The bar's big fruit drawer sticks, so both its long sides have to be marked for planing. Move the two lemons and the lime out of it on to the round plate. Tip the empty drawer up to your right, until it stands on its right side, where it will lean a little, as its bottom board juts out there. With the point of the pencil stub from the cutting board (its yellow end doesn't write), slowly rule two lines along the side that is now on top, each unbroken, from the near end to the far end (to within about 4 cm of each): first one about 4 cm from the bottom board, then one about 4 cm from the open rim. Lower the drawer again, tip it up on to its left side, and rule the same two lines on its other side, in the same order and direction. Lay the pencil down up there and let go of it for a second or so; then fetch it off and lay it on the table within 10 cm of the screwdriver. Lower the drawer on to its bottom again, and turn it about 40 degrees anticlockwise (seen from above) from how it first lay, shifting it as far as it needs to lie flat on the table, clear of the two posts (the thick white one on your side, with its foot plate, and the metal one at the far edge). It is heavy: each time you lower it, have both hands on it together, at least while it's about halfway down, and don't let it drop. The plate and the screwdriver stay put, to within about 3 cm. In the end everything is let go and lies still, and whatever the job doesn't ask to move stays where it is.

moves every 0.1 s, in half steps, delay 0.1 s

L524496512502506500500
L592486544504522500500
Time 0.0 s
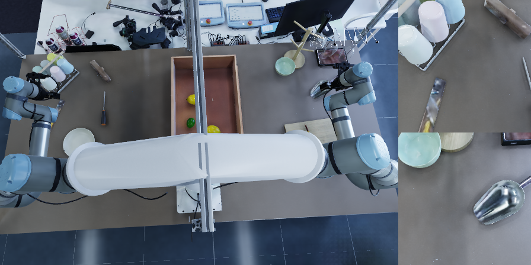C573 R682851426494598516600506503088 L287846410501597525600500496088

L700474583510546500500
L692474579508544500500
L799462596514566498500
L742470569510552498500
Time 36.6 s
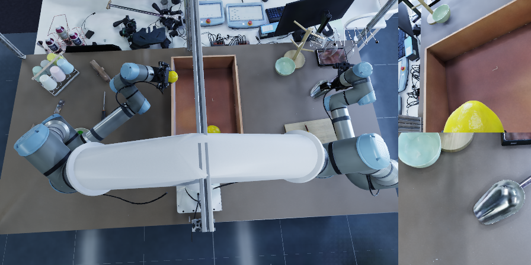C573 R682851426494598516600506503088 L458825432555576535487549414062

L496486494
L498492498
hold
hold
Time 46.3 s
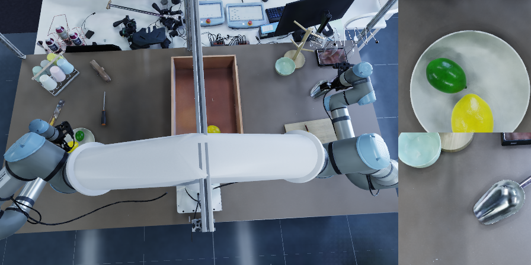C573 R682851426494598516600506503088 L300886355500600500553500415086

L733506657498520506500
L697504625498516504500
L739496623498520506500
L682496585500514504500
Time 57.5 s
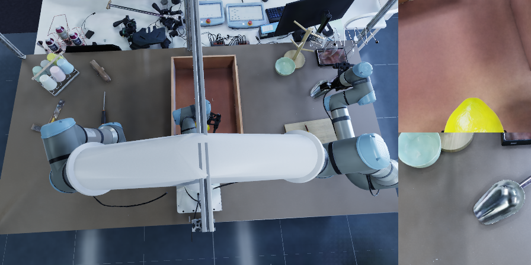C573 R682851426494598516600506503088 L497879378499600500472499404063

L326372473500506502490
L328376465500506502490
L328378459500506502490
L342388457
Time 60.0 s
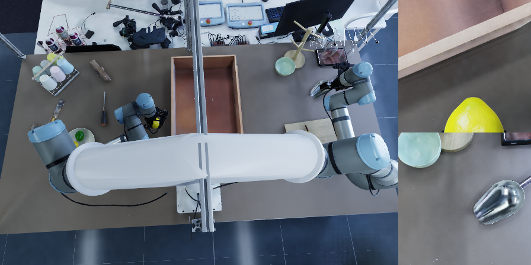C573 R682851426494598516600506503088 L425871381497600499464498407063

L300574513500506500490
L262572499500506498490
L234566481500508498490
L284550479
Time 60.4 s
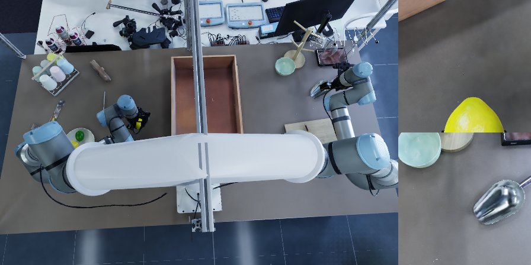C573 R682851426494598516600506503088 L399881383497600499461498408063

L254544461500506498490
L238534439500506498490
L290524445
L274516425500506498490
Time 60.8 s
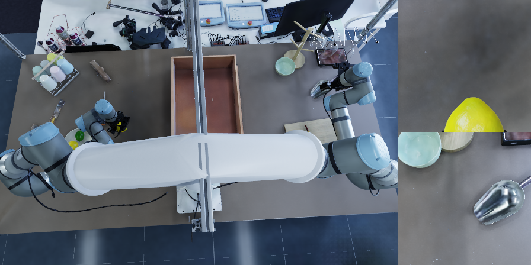C573 R682851426494598516600506503088 L369887379498600500459499409063

L273508407500506498490
L267498389500506496490
L319496407
L333490401
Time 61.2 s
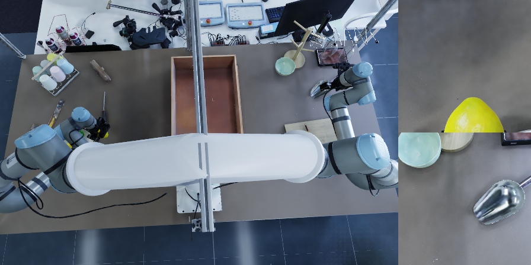C573 R682851426494598516600506503088 L342888369499600500456499410063

L355486405500504498490
L372486409
L400486425
L434490450
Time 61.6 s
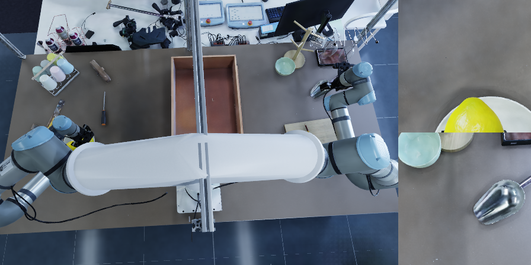C573 R682851426494598516600506503088 L324887358500600500455499411063

L462494470
L480498484
L490500492
L496502496
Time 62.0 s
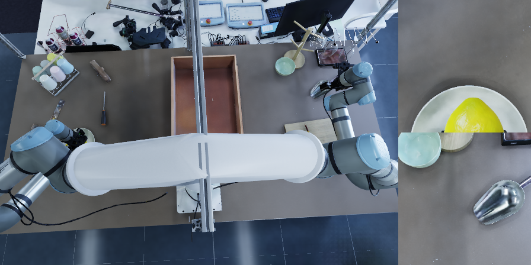C573 R682851426494598516600506503088 L317886353500600500455500411063

hold
hold
L502514502
L502524502
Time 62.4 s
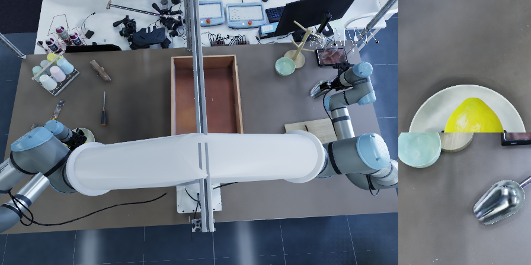C573 R682851426494598516600506503088 L317886352500600500455500411063

L502534502
L504542504
L504546504
L506548504
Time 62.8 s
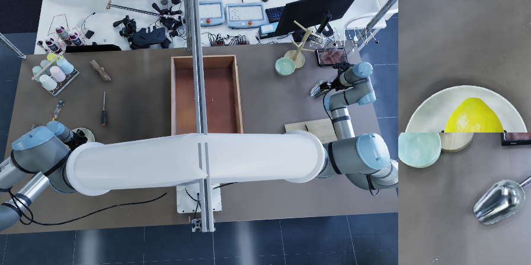C573 R682851426494598516600506503088 L317890352500600499455499411063

L506548504
L506542504
L506540504
L506540504
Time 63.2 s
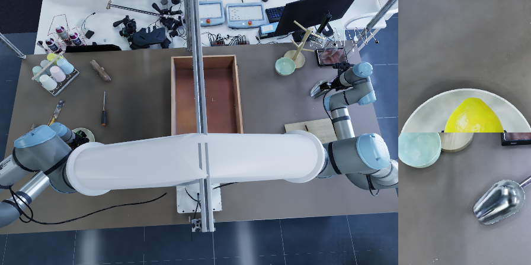C573 R682851426494598516600506503088 L317895352500600499455499411063

L506538504
L504536504
L504526504502502498524
L504518504502502498524
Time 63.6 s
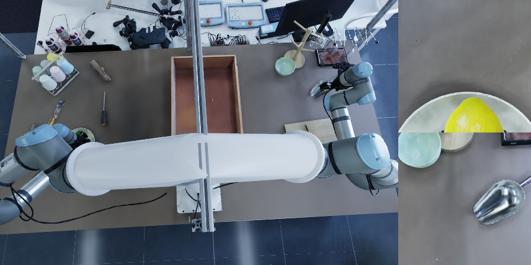C573 R682851426494598516600506503088 L317900352500600499455499411063

L504510504502502498524
L506504504500500500524
L506502504500500500520
L506502504500500500505
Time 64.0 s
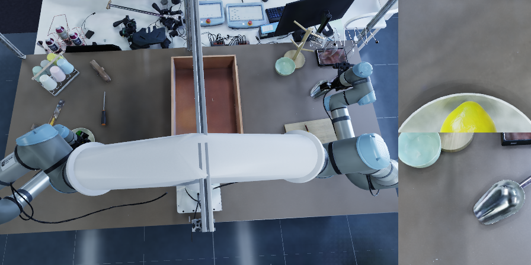C573 R682851426494598516600506503088 L317901352500600500454500411084

L504500504
L504500504
hold
hold
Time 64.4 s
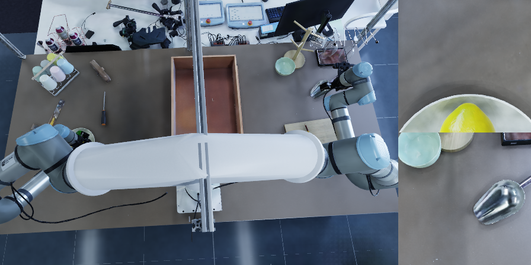C573 R682851426494598516600506503088 L317901353500600500454500411086

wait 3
L500488500
L500476498
L498468498
L496462496
L496458496
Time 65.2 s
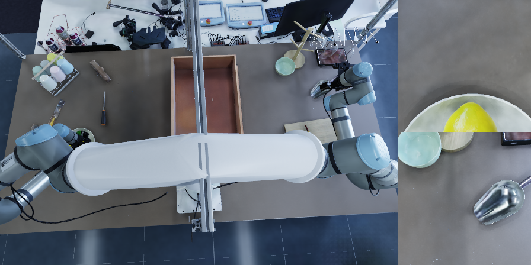C573 R682851426494598516600506503088 L318899353500600500454500411087

L496454496
L496452496
L496450496
L498462498
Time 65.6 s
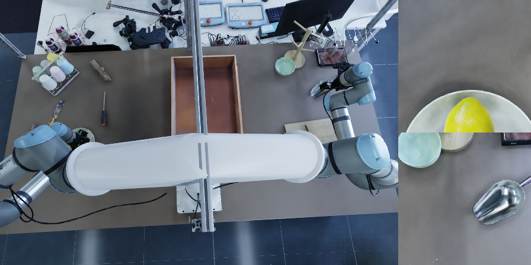C573 R682851426494598516600506503088 L318893353500600500454500411087

L498462498
L498462498
L498462496
L496470496
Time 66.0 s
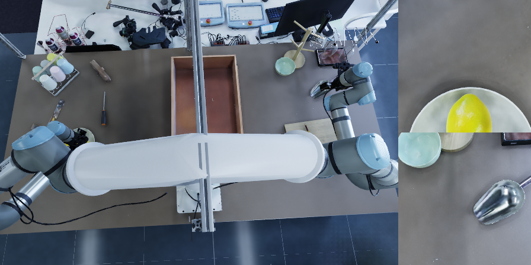C573 R682851426494598516600506503088 L318889353500600500454500411087

L496480496
L496490496
L498494496
L498498496
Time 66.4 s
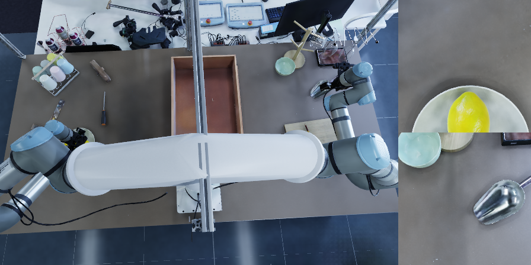C573 R682851426494598516600506503088 L318886353500600500454500411087

hold
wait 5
R488500508
R456502526498500494500
R402506553494500488500
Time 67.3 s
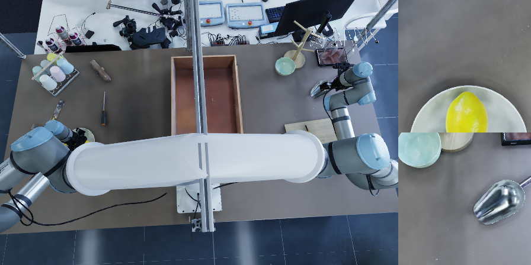C573 R681851426494598516600506503088 L317886353500600500454500411087

R332510581492500482500
R255516597492500476500
R288514579494500480500
R230520573496498478500
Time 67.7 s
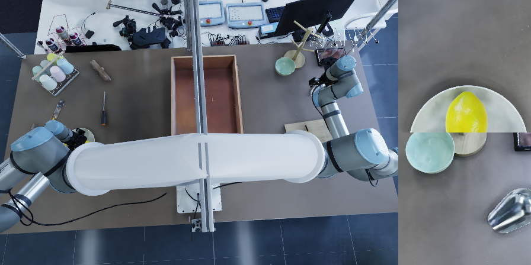C573 R665852434501599513600499503088 L317886353500600500454500411087

R292516547498498484500
R224520534500498482500
R284516521502498486500
R208518502504498484500
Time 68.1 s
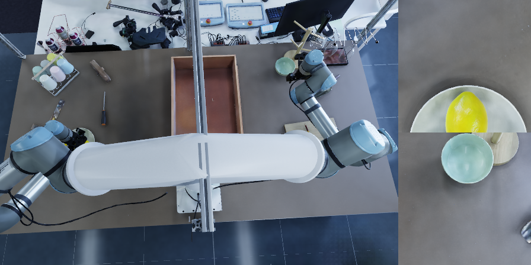C573 R632855442509599512599490504088 L317886353500600500454500411087

R270514495504498488500
R198512466506496488500
R264508467506496492500
R202504432508496492500
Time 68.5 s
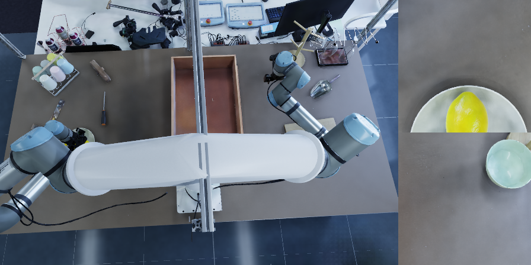C573 R600857441515598514599484504088 L317886353500600500454500411087

R270502441508496496500
R219496406510496496500
R286494423508498498500
R249486389510498500500
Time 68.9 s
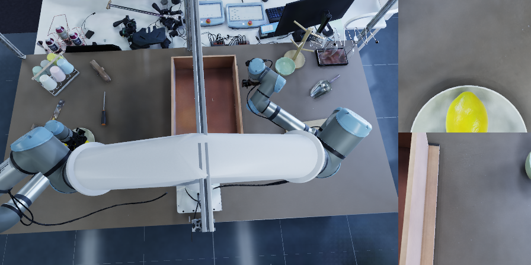C573 R573857434517597517598482505088 L317886353500600500454500411087

R310486411508498502500
R287476385508498504500
R285470371510498506500
R329474393508498506500
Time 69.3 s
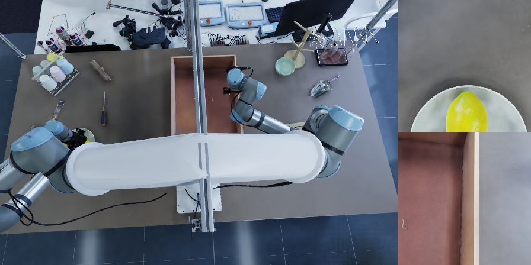C573 R544855421516596521598482506088 L317886353500600500454500411087

R345472395506498506500
R382476417504500506500
R420482442
R450486462
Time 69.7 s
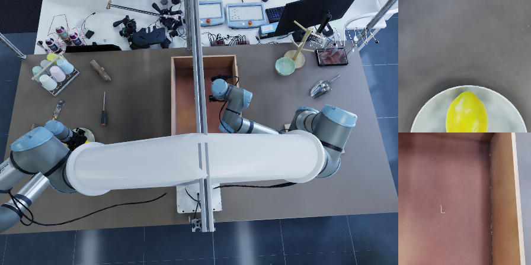C573 R528853410514596524599484506088 L317886353500600500454500411087

R472492480
R486496490
R492498494
R496498496
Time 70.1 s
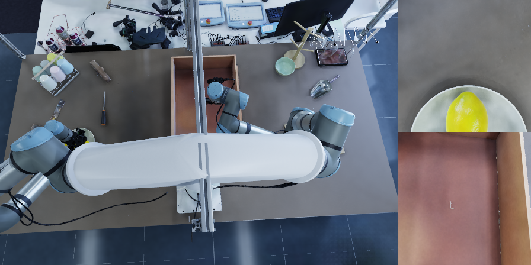C573 R524852407513596524599485505088 L317886353500600500454500411087

hold
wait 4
R482506504
R432522506504500504500
R360542507506500508500
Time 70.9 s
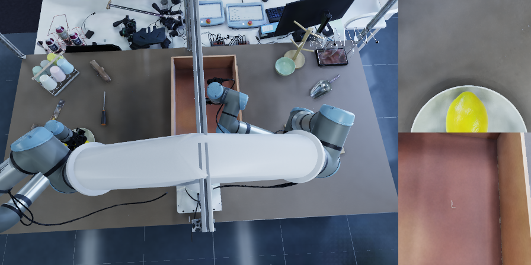C573 R523851406513596524599486505088 L317886353500600500454500411087

R280560501508500512500
R306552499506500510500
R260558485508500514500
R234558469508502516500
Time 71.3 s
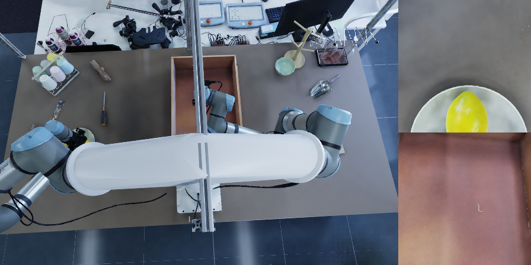C573 R499858407509596527599490505088 L317886353500600500454500411087

R284546469506502514500
R270542457506502516500
R286534451504502514500
R318526453504502512500
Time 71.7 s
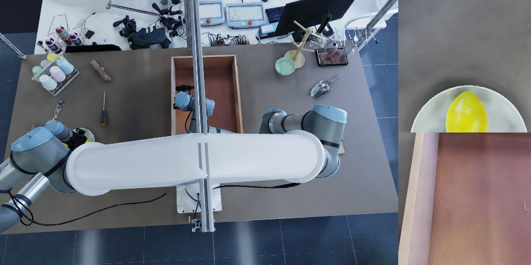C573 R474863403503596529600495504088 L317886353500600500454500411087

R368516463502502510500
R420510476502500506500
R458506488
R480504494
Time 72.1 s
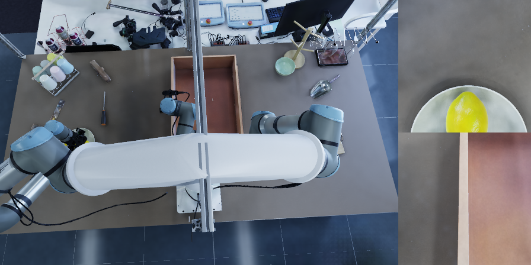C573 R457866398500595530600499504088 L317886353500600500454500411087

R490502498
R494502498
R498500500
hold
